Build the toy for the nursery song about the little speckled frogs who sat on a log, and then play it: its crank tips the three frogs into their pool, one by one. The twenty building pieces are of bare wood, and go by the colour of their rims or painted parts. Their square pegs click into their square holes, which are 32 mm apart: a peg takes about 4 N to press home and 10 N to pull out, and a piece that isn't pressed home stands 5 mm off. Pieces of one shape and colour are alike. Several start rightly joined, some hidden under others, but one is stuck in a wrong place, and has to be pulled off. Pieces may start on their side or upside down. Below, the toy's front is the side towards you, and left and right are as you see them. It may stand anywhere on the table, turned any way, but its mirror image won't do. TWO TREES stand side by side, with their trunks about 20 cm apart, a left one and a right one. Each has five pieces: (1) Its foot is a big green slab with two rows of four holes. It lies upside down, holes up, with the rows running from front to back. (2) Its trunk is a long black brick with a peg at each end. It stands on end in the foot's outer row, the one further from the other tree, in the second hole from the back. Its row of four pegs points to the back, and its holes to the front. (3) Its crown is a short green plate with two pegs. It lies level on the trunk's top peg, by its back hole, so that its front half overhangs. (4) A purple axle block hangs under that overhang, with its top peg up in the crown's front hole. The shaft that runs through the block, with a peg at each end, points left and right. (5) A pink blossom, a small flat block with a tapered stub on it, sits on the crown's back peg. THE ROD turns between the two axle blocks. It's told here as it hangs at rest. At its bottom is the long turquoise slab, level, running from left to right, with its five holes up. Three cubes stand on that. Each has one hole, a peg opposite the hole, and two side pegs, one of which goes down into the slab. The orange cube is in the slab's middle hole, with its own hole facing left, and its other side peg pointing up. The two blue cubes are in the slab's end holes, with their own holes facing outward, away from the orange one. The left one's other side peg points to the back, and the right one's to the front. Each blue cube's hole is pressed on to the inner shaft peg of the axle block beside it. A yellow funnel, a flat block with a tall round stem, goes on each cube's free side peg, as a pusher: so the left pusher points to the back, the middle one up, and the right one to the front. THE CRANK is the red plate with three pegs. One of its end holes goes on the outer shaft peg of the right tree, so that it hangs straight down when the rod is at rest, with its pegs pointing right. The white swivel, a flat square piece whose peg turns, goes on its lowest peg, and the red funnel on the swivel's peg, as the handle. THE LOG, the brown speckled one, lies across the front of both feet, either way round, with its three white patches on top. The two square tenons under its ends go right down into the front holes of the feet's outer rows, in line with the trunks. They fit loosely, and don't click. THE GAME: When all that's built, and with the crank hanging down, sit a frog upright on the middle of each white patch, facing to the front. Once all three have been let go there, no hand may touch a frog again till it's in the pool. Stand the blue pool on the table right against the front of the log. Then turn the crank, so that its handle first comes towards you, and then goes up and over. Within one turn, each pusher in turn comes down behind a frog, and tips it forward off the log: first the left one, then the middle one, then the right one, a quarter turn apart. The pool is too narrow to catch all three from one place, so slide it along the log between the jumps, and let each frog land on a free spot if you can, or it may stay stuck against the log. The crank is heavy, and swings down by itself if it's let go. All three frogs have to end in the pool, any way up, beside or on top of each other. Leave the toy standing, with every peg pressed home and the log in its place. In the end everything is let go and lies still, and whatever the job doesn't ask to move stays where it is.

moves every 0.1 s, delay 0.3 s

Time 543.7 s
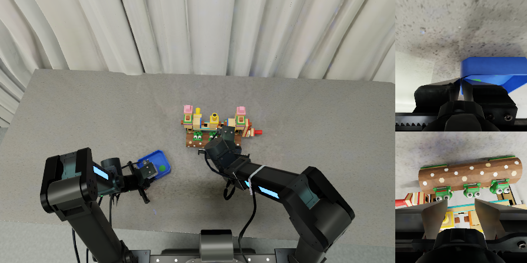C564 R518702331498576566402487512041 L453726307557576531452500588003

R522499497496509521500 L499502499
R522499500496509521500 L499502499
R522498502496509520500 L499502499
R520497504496510519500 L499502499
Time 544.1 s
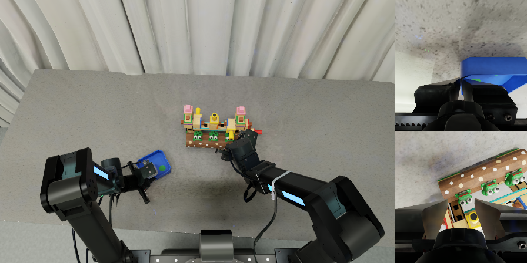C564 R529703326488579560409466526041 L453726307557576531452500588003

R520497506496510519500 L499501499
R520497508496510520500 L499501500
R520498509496510519500 L499502499
R519498509496510519500 L499502499
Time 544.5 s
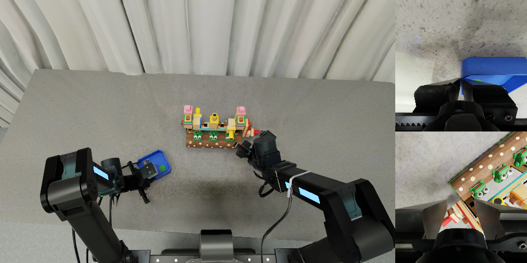C564 R539703327477579557425449541041 L453726307557576531452500588003

R518496512497510519500 L499501499
R518496514498511519500 L499501499
R519496514498511519500 L499501499
R519496515497511518500 L499502499
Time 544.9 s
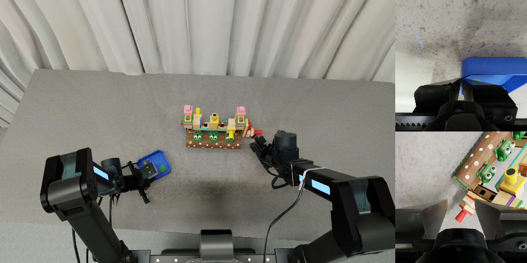C564 R547704330467577555445437555041 L453726307557576531452499588003

R520497516497511518500 L499501500
R518499516498510517500 L499501500
R515500514498509515500 L499501499
R511498514499507512500 L499501500
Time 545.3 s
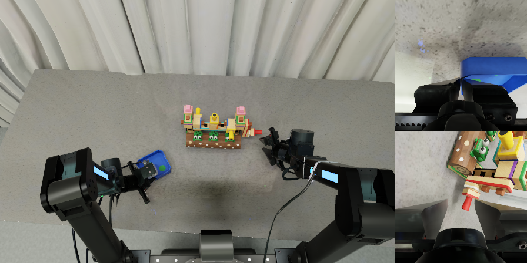C564 R555704335459571557470430565041 L453726307557576531452499588003

R505497509501504507500 L499501500
R502499508501504506500 L498501500
R500501509500504506500 L498501500
R501502509500504506500
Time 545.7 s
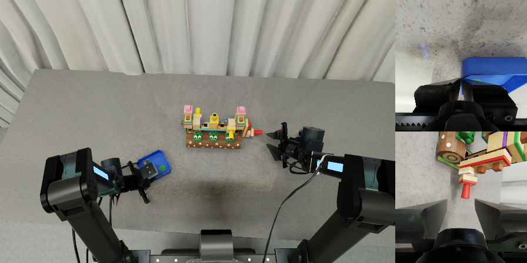C564 R561705339454566559490430571041 L453726307557576531452499588003

R501501509501503506500
R501499507501502504500
R499499506501501503500
R497500507
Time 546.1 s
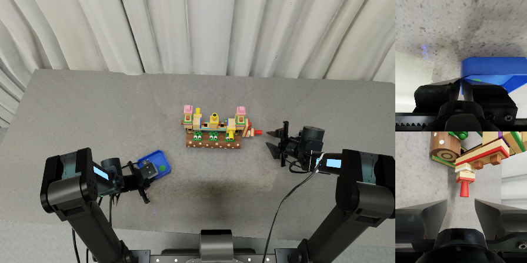C564 R561706342453564561498430572041 L453726307557576531452499588003

R496501506501501502500
R496499504
R497498503
R499499502
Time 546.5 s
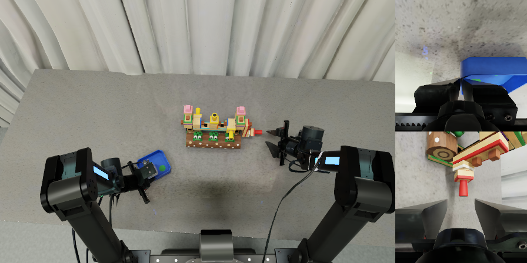C564 R561707343452563562502431572041 L453726307557576531453499588003

hold
R499499501
R499498501
R499498501
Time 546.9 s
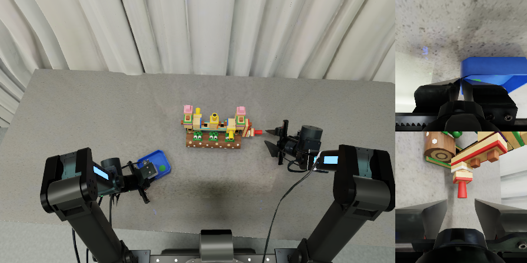C564 R561707344452562562503430572041 L453726307557576531453499588003

R499499501
R499498501
R499498501
R499498501
R499499501
R499499501
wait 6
L500494500
L500487500
L512478498500504499497
L527470497500509496497
L540475495501513494497
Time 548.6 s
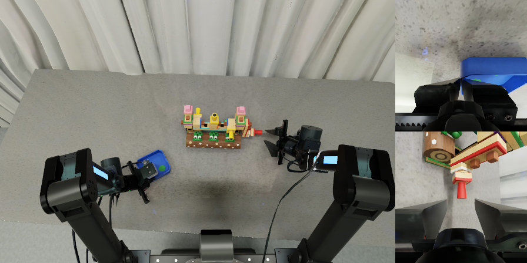C564 R560707344452562562503430571041 L452725307555578531452499588003

L544485494501514494497
L542491494500513494497
L542493496501513494497
L543495497501513494497
